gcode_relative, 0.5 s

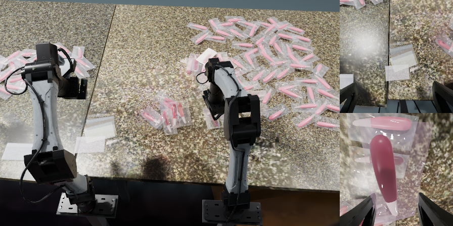R 372 -194 98, -1 -2 -100, -94 -34 2, 54. L 278 312 305, 46 1 -89, 2 -100 0, 98. Camera -357 -56 1102, 58 3 -81, 5 -100 0

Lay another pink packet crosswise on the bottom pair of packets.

T1 G91 G1 X5.0 Y-12.3 Z-23.7 A0.1 B0.5 C-3.4 S48.4
